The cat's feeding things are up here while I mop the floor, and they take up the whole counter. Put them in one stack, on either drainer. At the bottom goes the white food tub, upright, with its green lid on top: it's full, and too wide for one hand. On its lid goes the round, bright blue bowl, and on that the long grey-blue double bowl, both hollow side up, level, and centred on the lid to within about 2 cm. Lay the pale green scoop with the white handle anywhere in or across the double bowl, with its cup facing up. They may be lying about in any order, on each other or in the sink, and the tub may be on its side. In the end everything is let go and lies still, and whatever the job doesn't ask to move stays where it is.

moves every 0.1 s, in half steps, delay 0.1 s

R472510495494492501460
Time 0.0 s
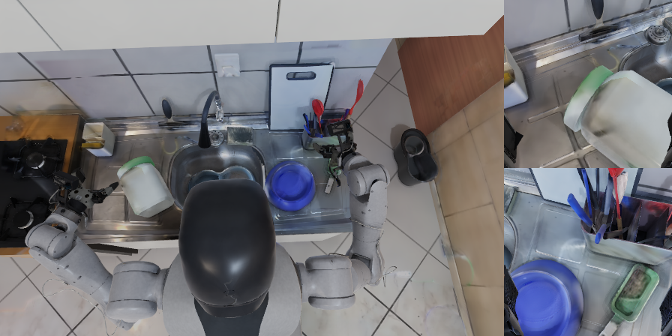C572 R565744359473558577595503531121e590757250 L371738322533527591594498466121e398760216

R443520490485482500460
R429524487480478500460e540462522 Le485486476
R432520488482480499460e549452522 Le483484470
R447520488485482496460 L501506497
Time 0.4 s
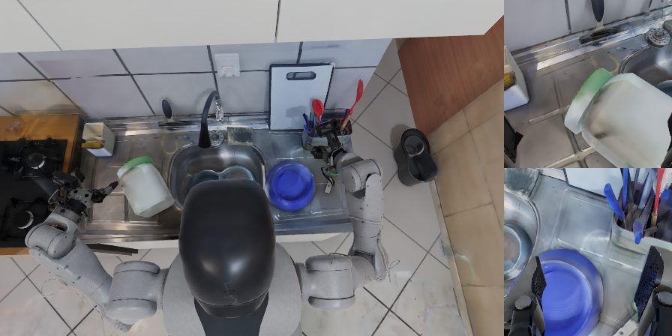C572 R553748356464566566591508541071e593754253 L370738322533526591594498466121e397760215

R444520487484482494460
R436522484482480495460e524460540
R440516487485482496465e528454536
R450518485485482491481 Le486486478
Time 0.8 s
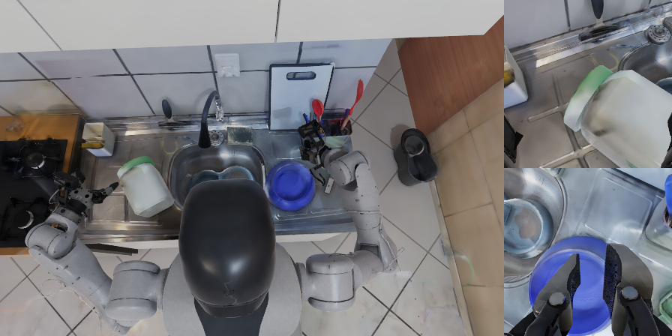C572 R541753353458574553585512552010e597748259 L371738322533527591594498466121e396759213

R442518482485480491500 Le485484476
R435518480484482494500e498476546 L500504500
R433518481487482495500e498472546
R439520481489482490500
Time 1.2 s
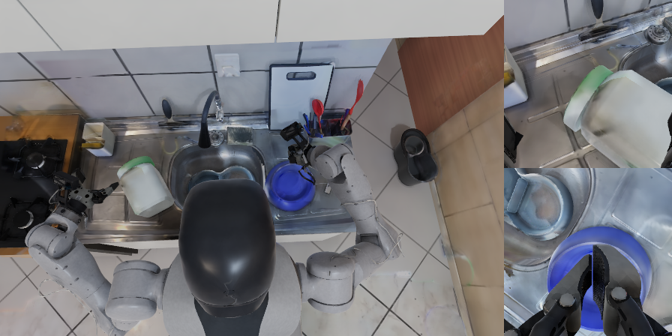C572 R529757349456581538578514561000e597743268 L371738322533527590594498466121e395757211

R435520476487482490500
R454510485494488496500e494482531 Le487486480
R454510485496490495500e499476529 Le486484478
R452518479493488490500 L501504497
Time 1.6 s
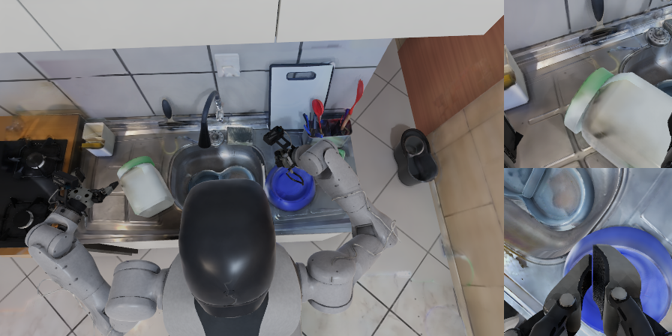C572 R518761345456586528572515568000e594741275 L371738322533526591594498466121e394756209

R436522473492484491500
R456512484496490495500e489484529
R455512482498490496500e492478527
R450518480497490493500 Le488484481
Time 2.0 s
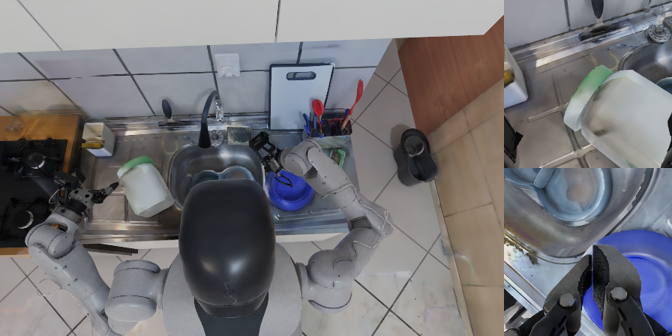C572 R508765340459589521567514573000e591739282 L371738322533527591594498466121e393755208

R435524471497486493500 Le485482480
R456512480498490496500
R456514480498492496500e488478527
R447518477499492494500e483472536
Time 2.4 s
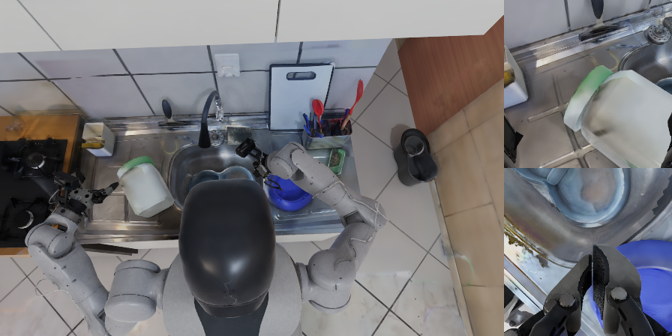C572 R499769336461591516562513577000e586738287 L371738322533527591594498466121e391753206

R438522472501490493500
R458512483501494497500 Le486482482
R456514480502494499500 Le485480480
R447520477504494498500e475480528 L499504498
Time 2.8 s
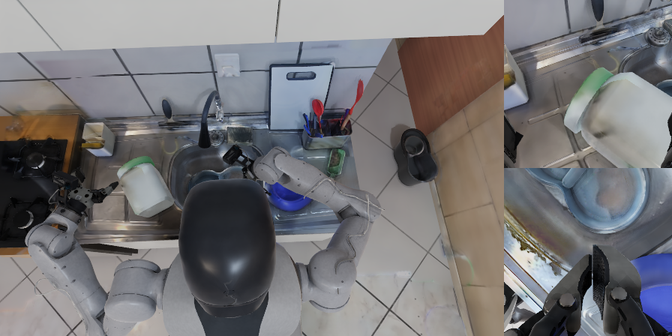C572 R489773332463592514559511580000e581736292 L371738322533526591594498466121e390752205

R431524467504490498500e468476536
R461514484503494497500
R459512485504496498500 L495512498499496503460
R445518483505496502500e468492521 L489526494497492503460e506492478
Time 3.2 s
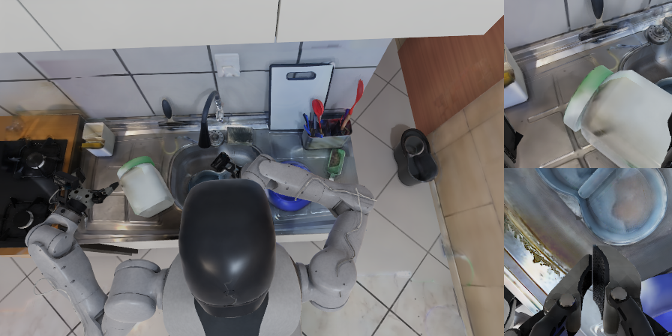C572 R479776327464592515556509582000e576733296 L370739322532527591594499467115e390751204

R431524471506492504500e458492525 L490532491497492503460e511492476
R460514483504496500500 L495522493496496502460
R456514484505496502500 L495522493499496503460
R442518486509496505500 L488528492500494504460
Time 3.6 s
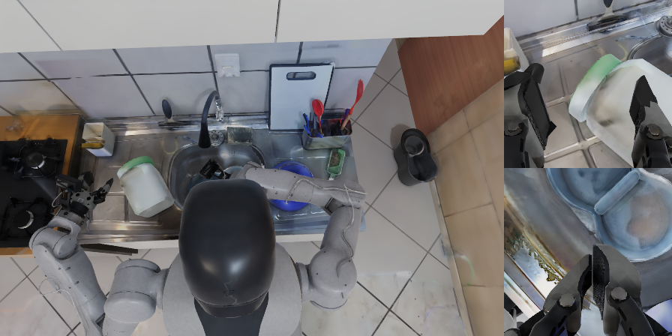C572 R469780324462591517554507584000e570733300 L368744321527530591596500471056e392751201

R429524476508494508500e455510511 L486534488500494504460e514496481
R454516480504496505500e473502507 L491520493501496502466e499484477
R456514489505496507500 L489528490499496503482
R439516496510496513500 L482536488502496504500
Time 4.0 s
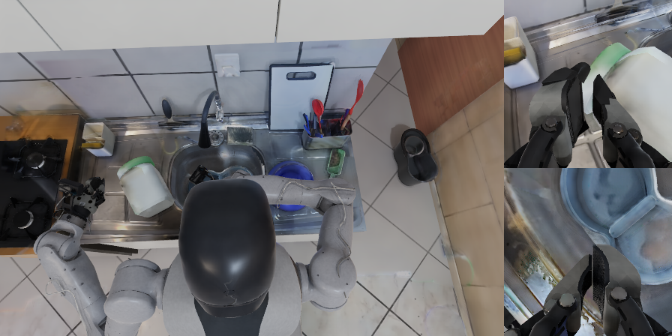C572 R458783321457588520551505586000e563735301 L366749319523530592597503475001e394751198

R427524488509496516500 L478542485502496504500
R454518485504496509500 L485524491e493482479
R454514494505496511500 L491524493504502500500e483474477
R437512505508494518500 L493544488503508503500
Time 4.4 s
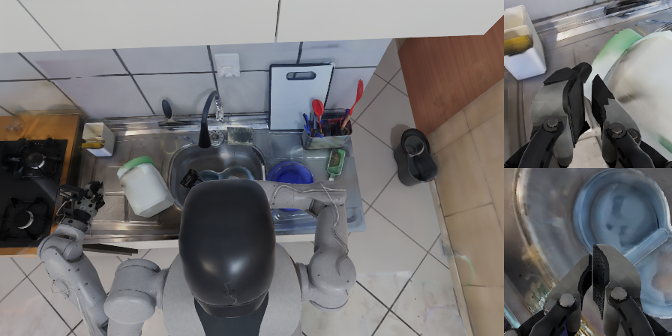C572 R447786320449583525549504587000e558739299 L363754318521529594597506477000e397751197

R429520502507494521500 L487554486503508501500
R430518510506494524500 L487548490504508500500e488496503
R431516517505492526500 L490550491506510499500e464474492
R443512520502494521500 L495550489502512499500
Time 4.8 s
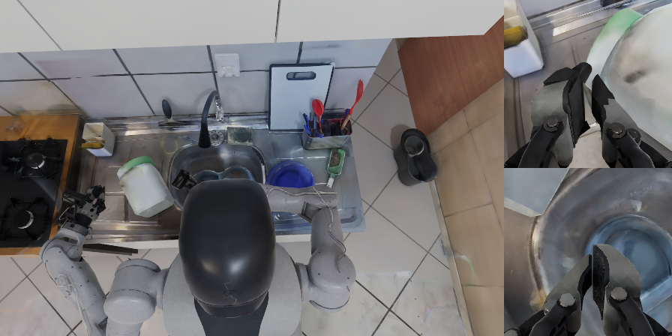C572 R433789322435571526543506590000e553744297 L361763316526525593595509471000e395750197

R447508528501496522500 L500556491499516498500
R439502535499494529500e469526479 L505556496503518497500e444464507
R453506531499496522500e472524480 L505552496499514498500
R456506534497496523500 L507554497497514499500
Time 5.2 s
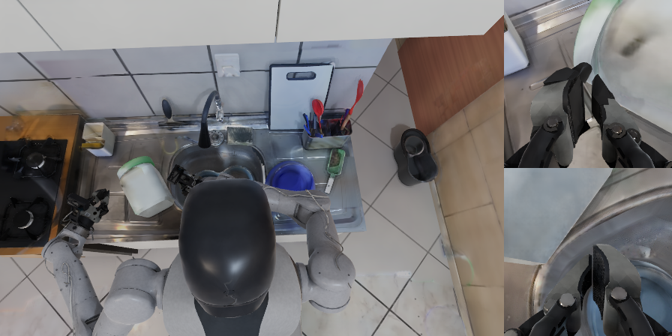C572 R422790328423559524537512592000e547748294 L361773315536523590592509461000e386744198

R453500538498494525500 L512546502501516497500e458480525
R461504541496496521500 L511544504501514497500e454472524
R477502523497498512500 L506530499497508499500
R481502517498500510500 L506524499497506499500
